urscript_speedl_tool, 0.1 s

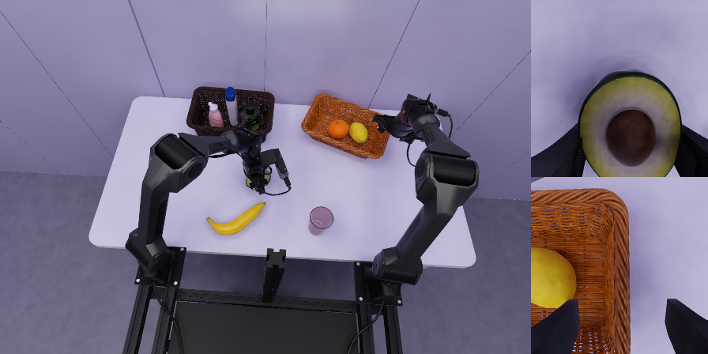R 433 822 606, 12 92 38, 90 6 -43, 62. L -7 924 481, 8 100 2, 30 -1 -95, 59. Camera 953, 2 88 47, 100 -2 0

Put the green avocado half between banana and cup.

speedl(in_tool([0.000, 0.000, 0.000, 0.00, 0.00, 0.00]), a=5) # right
rq_move(97) # right
speedl(in_tool([0.001, -0.005, -0.047, 0.00, 0.00, 0.00]), a=5) # left
rq_move(208) # left
